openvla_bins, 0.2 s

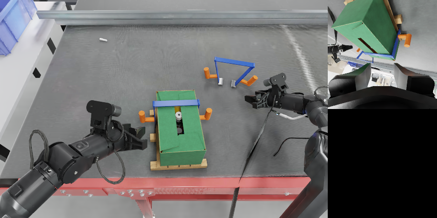R 356 -51 840, -48 -19 86, -86 32 -40, 40. L -81 57 581, 48 -20 86, -88 -14 45, 42. Camera 746, -1 -57 -82

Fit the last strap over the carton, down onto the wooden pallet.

149 107 142 129 127 135 125 128 128 127 128 128 128 139
